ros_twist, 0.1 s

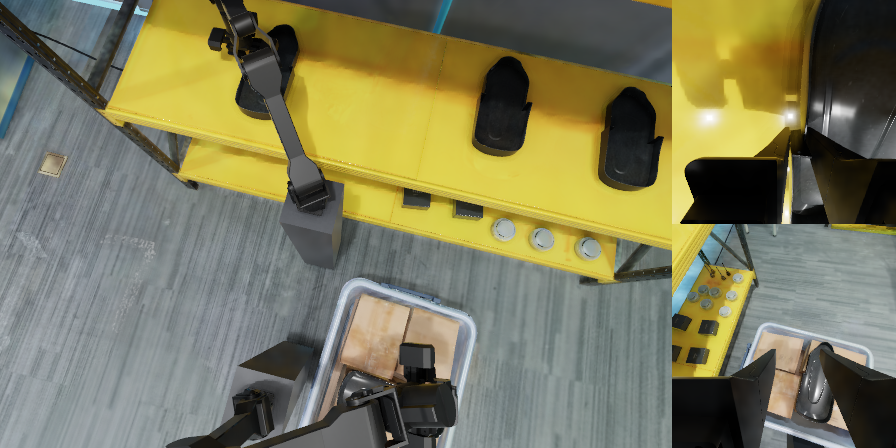R 344 -105 227, 62 13 -78, 20 -98 -1, 40. L -293 627 37, 3 -3 -100, 100 1 3, 12. Camera 127 -5 1003, -6 22 -97, 97 24 0

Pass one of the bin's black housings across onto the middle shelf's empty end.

right_twist: {linear: {x: 0.000, y: 0.000, z: 0.000}, angular: {x: 0.00, y: 0.00, z: 0.00}}
right_gripper: {position: 0.040}
left_twist: {linear: {x: 0.002, y: 0.001, z: -0.016}, angular: {x: 0.00, y: 0.00, z: 0.00}}
left_gripper: {position: 0.000}
